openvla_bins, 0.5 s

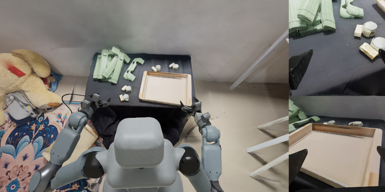R 300 20 1111, -29 -68 67, 95 -25 16, 101. L -289 -1 1145, 32 -48 82, 93 34 -16, 96. Camera 1525, 0 -48 -88

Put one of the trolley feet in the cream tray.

128 128 128 128 128 128 255 171 104 159 92 124 159 240
